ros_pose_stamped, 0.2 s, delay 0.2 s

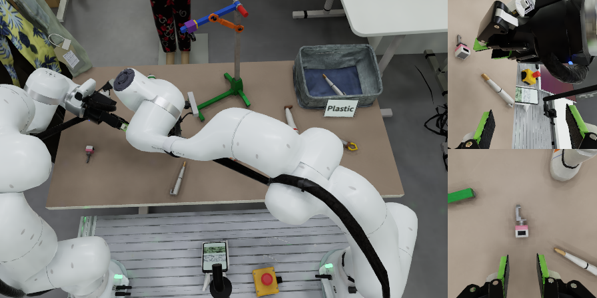R 424 132 95, 7 -29 -95, -97 -26 1, 37. L 399 257 165, -42 -86 -29, -47 -6 88, 84. Camera -140 -8 1093, 45 -1 -89, -4 -100 -1
right_pose: {position: {x: 0.4237, y: 0.1324, z: 0.0949}, orientation: {x: 0.785, y: -0.601, z: 0.119, w: 0.096}}
right_gripper: {position: 0.0373}
left_pose: {position: {x: 0.3992, y: 0.2568, z: 0.1647}, orientation: {x: 0.729, y: -0.336, z: -0.017, w: 0.596}}
left_gripper: {position: 0.0845}

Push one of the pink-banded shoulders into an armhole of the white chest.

right_pose: {position: {x: 0.4263, y: 0.1227, z: 0.0620}, orientation: {x: 0.785, y: -0.601, z: 0.120, w: 0.089}}
right_gripper: {position: 0.0381}
left_pose: {position: {x: 0.3993, y: 0.2568, z: 0.1649}, orientation: {x: 0.729, y: -0.337, z: -0.017, w: 0.595}}
left_gripper: {position: 0.0843}
